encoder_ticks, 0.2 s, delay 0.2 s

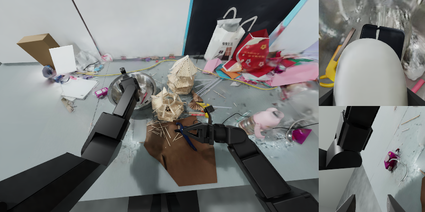R joints 17 25 11 -111 -89 22 63, 329 -78 246, 11 98 -17, 44 -20 -88, 30. L joints 24 -5 -19 74 8 43 -61, 645 220 137, 53 24 -81, 43 -90 1, 61. Torso joints 0. Base. Camera 217 25 650, 49 1 -87, 0 -100 -1
2242,2332,2178,780,1037,2298,2761,30,2316,1992,1827,2895,2138,2535,1355,61,0,0,0,2048

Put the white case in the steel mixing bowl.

2242,2332,2178,780,1037,2298,2761,30,2345,2010,1845,2794,2177,2505,1442,54,0,0,0,2048
